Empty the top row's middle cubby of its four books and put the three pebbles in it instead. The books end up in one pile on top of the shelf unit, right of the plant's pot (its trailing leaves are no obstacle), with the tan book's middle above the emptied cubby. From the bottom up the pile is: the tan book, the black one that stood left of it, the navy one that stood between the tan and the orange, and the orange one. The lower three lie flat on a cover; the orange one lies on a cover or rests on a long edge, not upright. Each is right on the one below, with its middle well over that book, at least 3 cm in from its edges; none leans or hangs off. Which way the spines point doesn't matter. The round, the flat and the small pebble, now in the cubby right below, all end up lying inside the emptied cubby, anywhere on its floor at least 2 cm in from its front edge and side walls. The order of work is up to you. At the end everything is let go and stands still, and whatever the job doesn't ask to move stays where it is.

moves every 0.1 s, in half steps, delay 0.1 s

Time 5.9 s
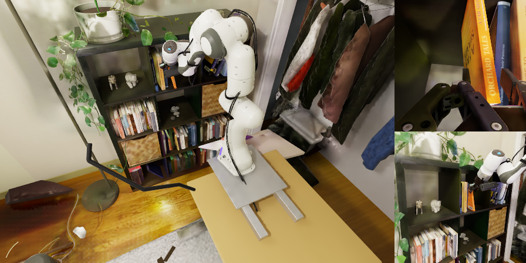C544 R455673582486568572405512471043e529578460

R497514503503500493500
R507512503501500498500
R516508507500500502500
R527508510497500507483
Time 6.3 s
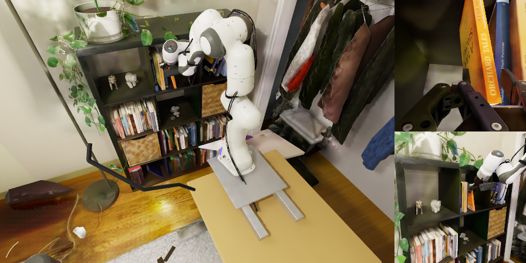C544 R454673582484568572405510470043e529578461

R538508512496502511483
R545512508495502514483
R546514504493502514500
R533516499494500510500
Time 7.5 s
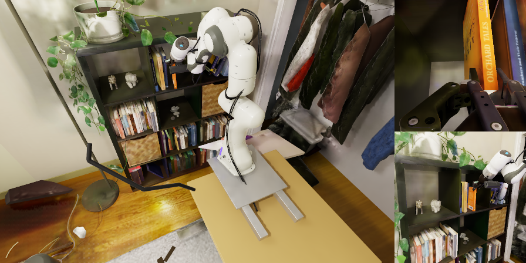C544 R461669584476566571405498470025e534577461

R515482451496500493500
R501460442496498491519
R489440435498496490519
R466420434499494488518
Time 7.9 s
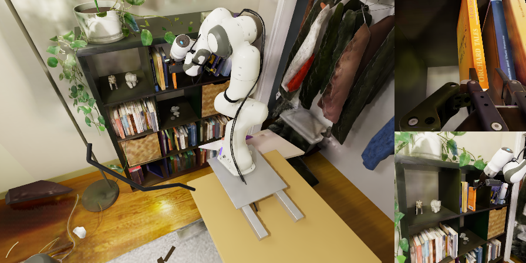C544 R459667578474570567405495468038e537576456

R450408436499492488506
R450418452500494490500
R458434471500494492500
R470456486498496492500
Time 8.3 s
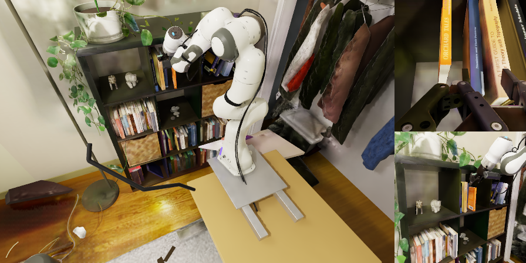C544 R449655571473571565407498464044e538575450

R480472494496496493500
R483482496496496493500
R480488494495496495500
R478500495495496495500
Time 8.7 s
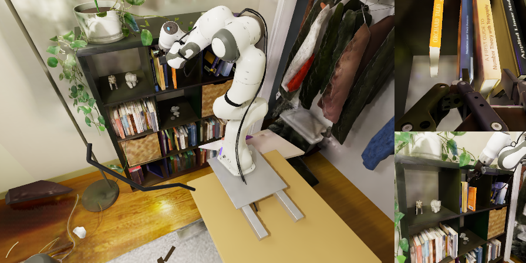C544 R446651572474571566407499464044e538575449

R479508499493496496500
R480512501495496495500
R483514506495496495500
R487512505497496495500
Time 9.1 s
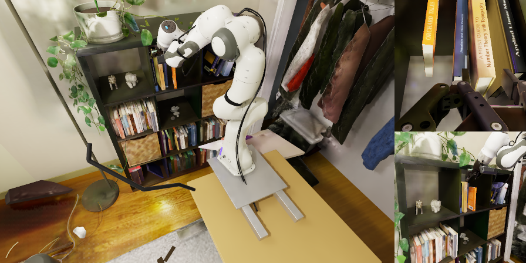C544 R443652572473572564407499463044e538575452

R493508506
R497506503
hold
hold
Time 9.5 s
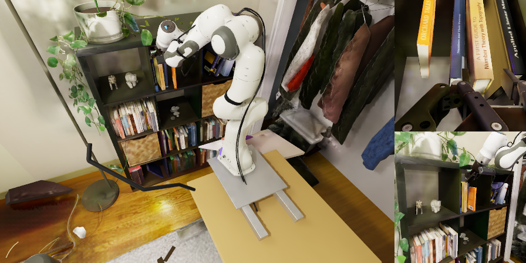C544 R442653573473572564407499462044e538575454

R501500496
R501500496
hold
hold
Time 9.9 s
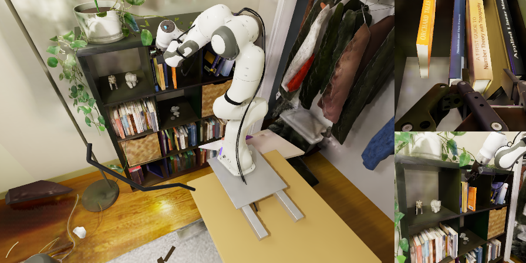C544 R442653573473572564407499462044e538575454

hold
hold
hold
hold
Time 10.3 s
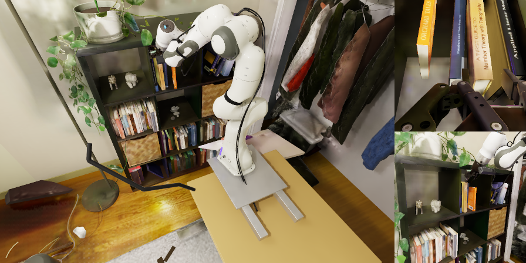C544 R442653573474573563407500462044e538575454

hold
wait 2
R499506502
R495514505
R491520512
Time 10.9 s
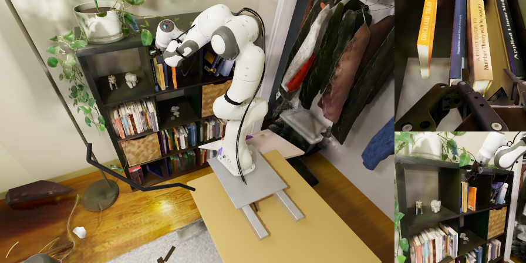C544 R442653572475573564408501462044e538575455

R488528519
R486530526
R484532528497502505500
R485524524497502505500
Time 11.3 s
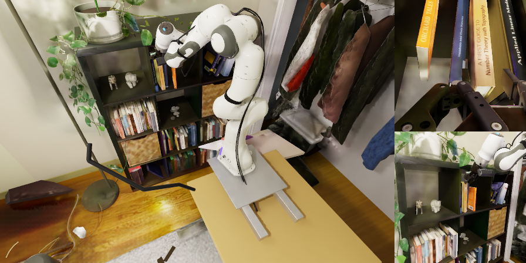C544 R441656575475573564408503461044e538576459

R487516515497502505500
R489514513497504505500
R491514514499504504500
R492518516
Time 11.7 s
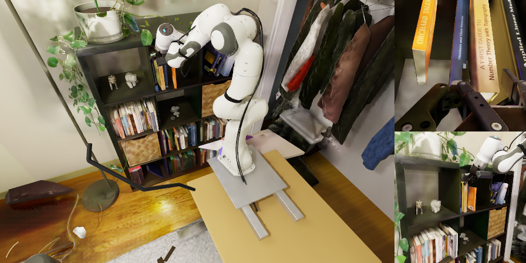C544 R441658577475573564408502461044e538576464

R492524518
R490526519
R488526519497502505500
R489518515497502505500
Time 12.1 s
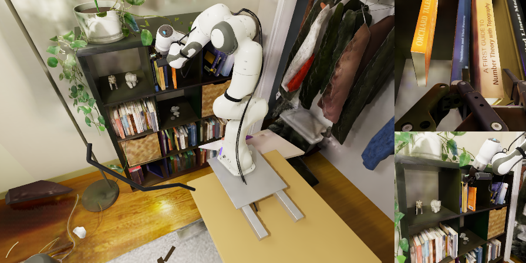C544 R440661579475573564408503462044e538577467

R490512511
R493506506499502504460
R497504503499502504460
R496504501499502504460
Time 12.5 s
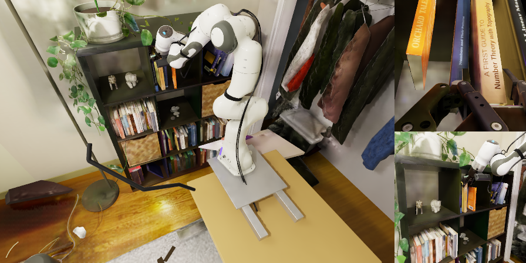C544 R439662581475573563408502461028e538578470

R496504501499502504473
R496504501499502504473
R496504501499502504473
R496504501
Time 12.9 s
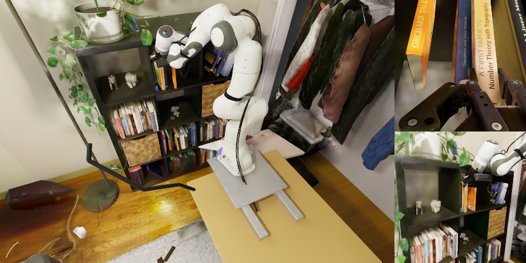C544 R439662581475573563408502461028e538578470

R496504501
R496504501
R496504501
R502496489494500501490
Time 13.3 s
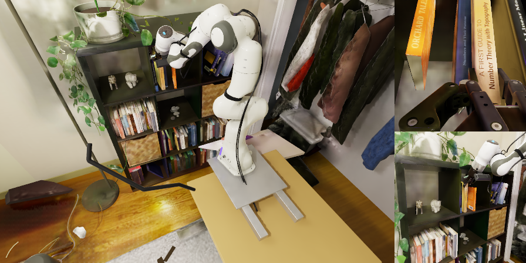C544 R439662581475573564407501462028e538578470

R505488476487498499490
R511476450476496495490
R519460424471492490490
R521458423478494487490
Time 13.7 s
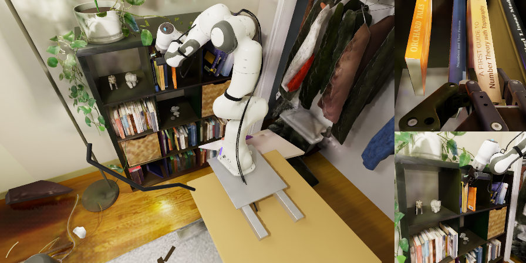C544 R440662579473578557407495463028e538578469

R528442407477494483490
R532432398473494480490
R538418390466492477490
R541406388462492476490
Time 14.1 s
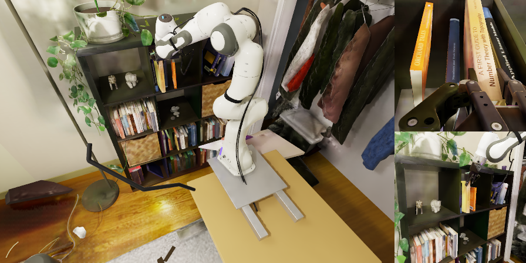C544 R443658567480590540407495463028e537576460

R540404390469492483490
R535406395479492489490
R531416404486490495490
R525428422493490497490
